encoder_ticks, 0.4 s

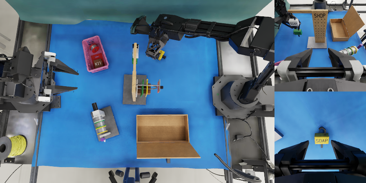R joints -29 22 7 1 63 -2, 205 -108 52, -3 -8 -100, 88 -47 1, 60. L joints 2 -57 62 -7 16 6, 0 196 250, -1 -90 -44, -100 0 0, 42. Camera -132 -15 771, 19 0 -98, 2 -100 1
1714,2297,2132,2058,2768,2029,60,2073,1402,2754,1972,2227,2121,42

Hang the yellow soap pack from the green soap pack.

1700,2316,2087,2063,2856,2029,60,2073,1402,2754,1972,2227,2121,42
